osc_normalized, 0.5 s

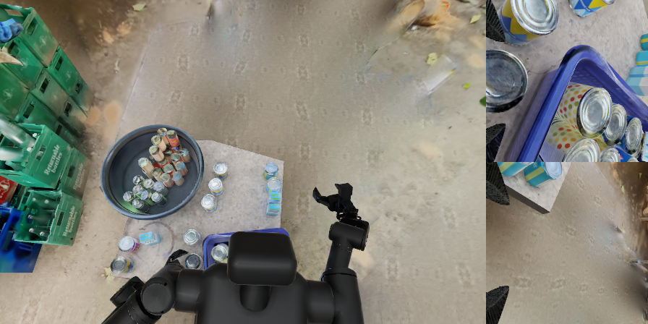R 475 -334 184, 77 22 -60, 26 -96 -1, 95. L 87 244 73, 45 -55 -70, -76 -64 1, 95. Camera 53 41 1378, 39 2 -92, 8 -100 2

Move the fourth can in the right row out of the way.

[0.000, 0.000, 0.000, 0.000, 0.000, 0.000, -1.00, -0.001, 0.002, -0.160, 0.001, 0.001, -0.005, -0.28]
